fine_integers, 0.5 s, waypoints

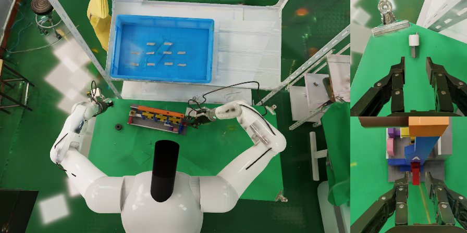R 396 -133 105, 9 49 -87, 98 -20 -1, 25. L 521 378 74, 42 2 -91, 28 -95 11, 31. Camera 40 -42 1347, 30 -1 -95, -1 -100 1
39553,-13254,10472,-21351,-17353,-5522,2474,52051,37751,7365,29833,4701,6557,3069

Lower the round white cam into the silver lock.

39561,-13269,10473,-21360,-17363,-5514,2534,52655,37609,5747,30770,5139,6180,3144
